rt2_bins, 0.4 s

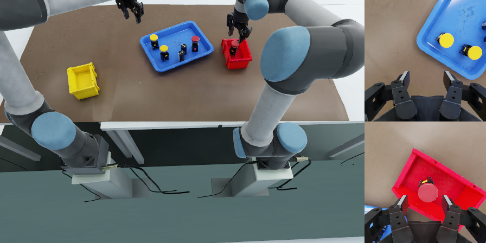R 524 -275 117, 0 0 -100, -81 -58 0, 56. L 556 206 205, -1 0 -100, -53 -85 1, 56. Camera -297 -1 865, 44 -1 -90, -2 -100 0

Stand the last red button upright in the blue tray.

0 128 129 128 128 128 129 88 128 128 128 128 128 128 87
